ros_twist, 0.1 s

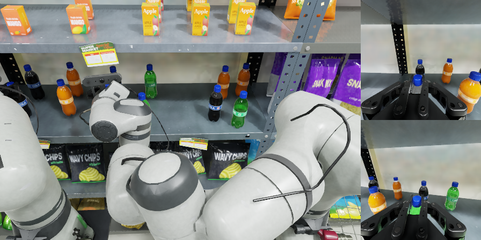R 523 246 155, 97 17 -17, 17 -99 0, 27. L 533 608 153, 98 -2 -18, -2 -100 0, 27. Camera -328 13 690, 76 -5 -64, -5 -100 2

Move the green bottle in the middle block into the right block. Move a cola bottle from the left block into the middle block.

right_twist: {linear: {x: -0.024, y: -0.012, z: 0.062}, angular: {x: 0.00, y: 0.00, z: 0.00}}
right_gripper: {position: 0.000}
left_twist: {linear: {x: -0.001, y: 0.000, z: 0.046}, angular: {x: 0.00, y: 0.00, z: 0.00}}
left_gripper: {position: 0.000}
